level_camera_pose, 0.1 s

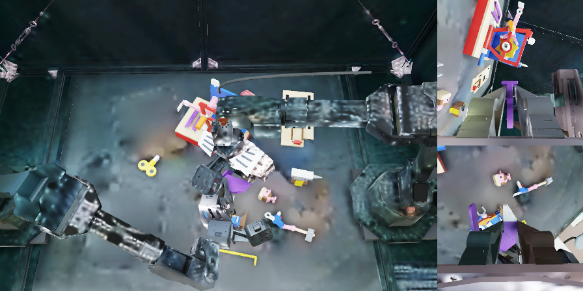R 71 784 322, 25 94 -22, 70 -33 -63, 19. L 22 806 313, 24 16 96, -24 -95 22, 10. Camera 961, 1 89 45, 100 -1 0
R518696330525594478570467437019 L506701328524516596476405522010

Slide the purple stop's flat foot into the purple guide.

R518696330525594478570467437000 L506701328523516596476405521000
